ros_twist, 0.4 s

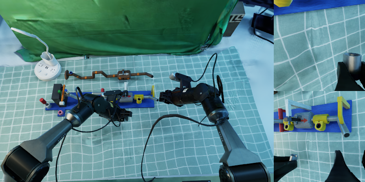R 359 -170 163, 27 46 -85, -3 -88 -48, 33. L 301 11 104, 3 -43 -90, -16 -90 42, 22. Camera 48 -27 902, 43 -3 -90, -3 -100 2

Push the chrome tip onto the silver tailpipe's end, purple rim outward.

right_twist: {linear: {x: -0.027, y: 0.002, z: 0.071}, angular: {x: -0.64, y: -0.44, z: 0.70}}
right_gripper: {position: 0.058}
left_twist: {linear: {x: 0.037, y: -0.142, z: 0.038}, angular: {x: -0.41, y: 0.51, z: 0.88}}
left_gripper: {position: 0.008}
